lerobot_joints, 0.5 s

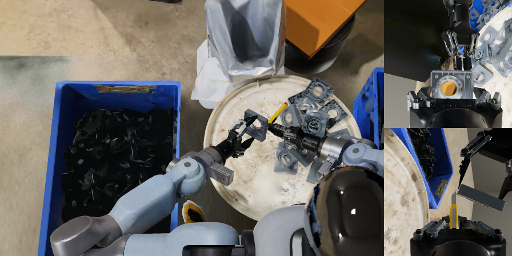R joints -1 38 -77 101 -28 -3 18, 450 16 188, 49 81 -33, 22 25 94, 16. L joints 48 -26 23 -117 23 4 1, 429 63 233, 63 -68 -37, -49 2 -87, 80. Camera -153 253 1718, 36 0 -93, 0 -100 0
{"right_j1.pos": -1.5, "right_j2.pos": 38.3, "right_j3.pos": -77.3, "right_j4.pos": 101.1, "right_j5.pos": -28.2, "right_j6.pos": -3.1, "right_j7.pos": 17.9, "right_grip.pos": 15, "left_j1.pos": 48.4, "left_j2.pos": -26.1, "left_j3.pos": 22.6, "left_j4.pos": -117.2, "left_j5.pos": 22.8, "left_j6.pos": 3.7, "left_j7.pos": 0.7, "left_grip.pos": 78}

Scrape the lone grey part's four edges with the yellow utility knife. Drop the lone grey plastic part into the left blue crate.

{"right_j1.pos": -1.2, "right_j2.pos": 35.4, "right_j3.pos": -77.7, "right_j4.pos": 103.5, "right_j5.pos": -29.1, "right_j6.pos": -2.4, "right_j7.pos": 18.8, "right_grip.pos": 0, "left_j1.pos": 48.4, "left_j2.pos": -26.1, "left_j3.pos": 22.7, "left_j4.pos": -117.2, "left_j5.pos": 22.8, "left_j6.pos": 3.7, "left_j7.pos": 0.7, "left_grip.pos": 39}
